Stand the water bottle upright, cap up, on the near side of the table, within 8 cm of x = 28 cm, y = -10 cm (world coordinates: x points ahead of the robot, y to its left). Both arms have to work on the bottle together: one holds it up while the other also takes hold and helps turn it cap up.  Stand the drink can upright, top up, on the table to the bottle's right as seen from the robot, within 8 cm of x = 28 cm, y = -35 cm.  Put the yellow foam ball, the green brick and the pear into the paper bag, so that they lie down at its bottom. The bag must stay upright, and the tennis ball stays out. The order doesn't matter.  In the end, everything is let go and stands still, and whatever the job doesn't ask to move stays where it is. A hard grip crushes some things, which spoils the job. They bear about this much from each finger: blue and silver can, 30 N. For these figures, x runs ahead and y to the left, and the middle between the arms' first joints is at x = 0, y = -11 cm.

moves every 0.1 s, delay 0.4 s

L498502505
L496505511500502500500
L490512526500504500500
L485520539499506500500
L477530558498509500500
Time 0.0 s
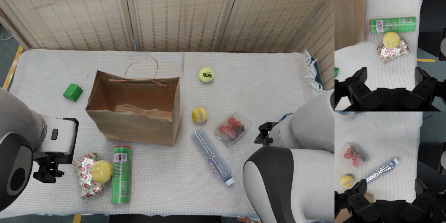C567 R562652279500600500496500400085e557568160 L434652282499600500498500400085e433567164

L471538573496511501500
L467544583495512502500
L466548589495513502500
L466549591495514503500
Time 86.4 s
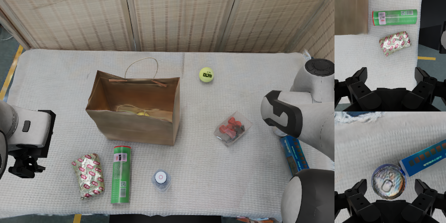C567 R619704325525596492472500404085e563574243 L424646285500600500498500400085e445567167

R501504503
R502504502
R503503501
R503502501
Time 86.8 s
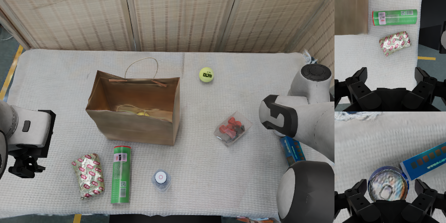C567 R620708325526596492473500404085e563576246 L424646285500600500498500400085e445567167

R502501501500500499478
R501500502500501500478
R500499502500501500478
R500499501500501500493
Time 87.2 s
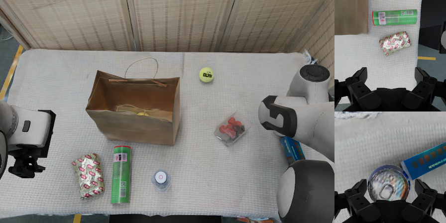C567 R620709325526596492473500404085e564577246 L424646285500600500498500400085e445567167

hold
hold
hold
hold
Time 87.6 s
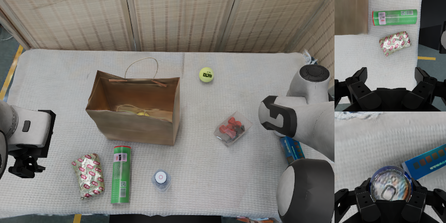C567 R620709325527596493474500403063e564577247 L424646285500600500498500400085e445567167

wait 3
R499494499
R499489499
R499475500
R499462499
R498459498
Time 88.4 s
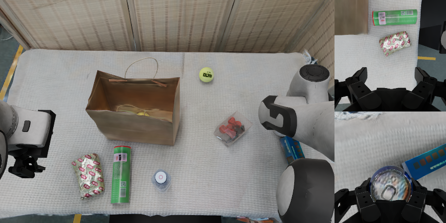C567 R620709325527596492473500404063e564577247 L424646285500600500498500400085e445567167

R498461496
R497473494
R498484493
R498492493
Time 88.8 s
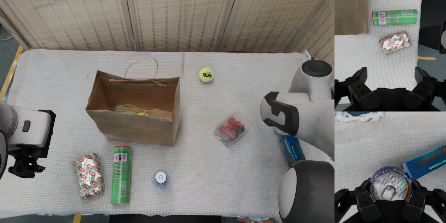C567 R621705326527596491473499404063e564576245 L424646285500600500498500400085e445567167

R498496493
R498497493
R498496493
R497497494
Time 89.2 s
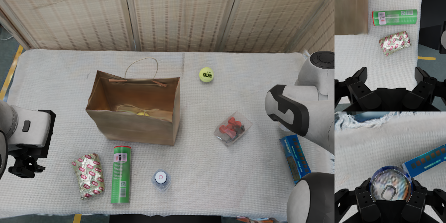C567 R621697327526596492472500404063e564573241 L424646285500600500498500400085e445567167

R496497494
R496497495
R497497497
R498498499
hold
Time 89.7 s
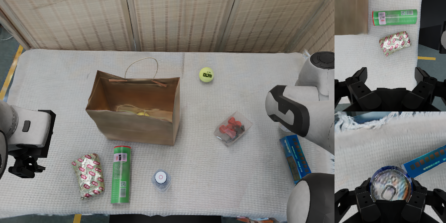C567 R621697326527596492472499404063e564573241 L424646285500600500498500400085e445567167

hold
hold
R501501501
R501501501
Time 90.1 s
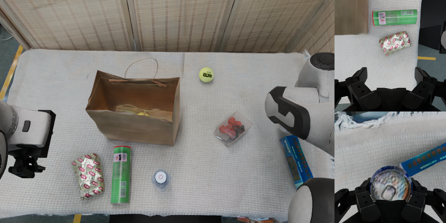C567 R620696325526596492473499404063e564572239 L424646285500600500498500400085e445567167

R501501501
R501501501
R501501501
R501501501
R501501501
R501501501
R501501501
R501501501
R501501501
R496498500500502500500
R491495499500503500500
R475490492500508500500
R460486484500512500500
R442485467500516500500
R430486452500518501500
R425490437500518502500
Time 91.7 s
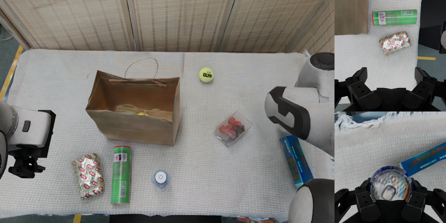C567 R619696325526596492472500404063e563571238 L424646285500600500498500400085e445567167

R425494429501517502500
R428497424501516502500
R429500423502516503500
R430500423502515503500
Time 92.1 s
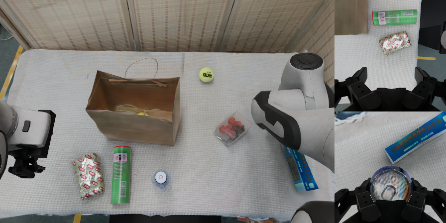C567 R604694318527595487457500410063e561568232 L424646285500600500498500400085e445567167

R431500423502515502500
R436500428501514501500
R441500433501512501500
R455505448501510501500
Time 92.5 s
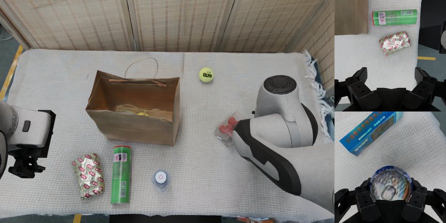C567 R584696298524596483443499418063e561562216 L424646285500600500498500400085e445567167

R466510461501508501500
R479517477501506502500
R487524489502504502500
R492524496501503502500
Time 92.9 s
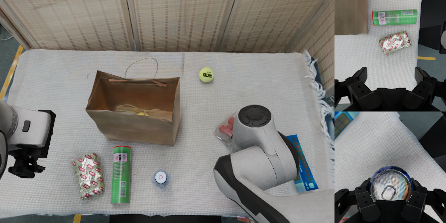C567 R565698278521596480433499426063e564560202 L424646285500600500498500400085e445567167

R495525499500503501500
R497519501500503501500
R498513502500503500500
R498508502500503500500
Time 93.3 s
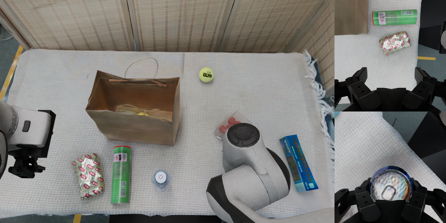C567 R559703270520596481430500428063e564560199 L424646285500600500498500400085e445567167

R498504503
R498502504
R498502504
R498502503500502501522
